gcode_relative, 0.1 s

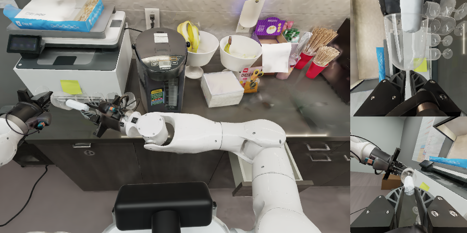R 434 263 246, 43 90 -9, 88 -40 24, 15. L 494 399 245, 95 -18 -26, -25 4 -97, 7. Camera -5 1 756, 61 -6 -79, -5 -100 4

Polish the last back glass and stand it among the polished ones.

T1 G91 G1 X-0.2 Y-0.3 Z-0.7 A3.3 B7.8 C-0.3 S0.0
T2 G91 G1 X-1.3 Y9.8 Z0.3 A0.0 B0.0 C0.0 S0.0
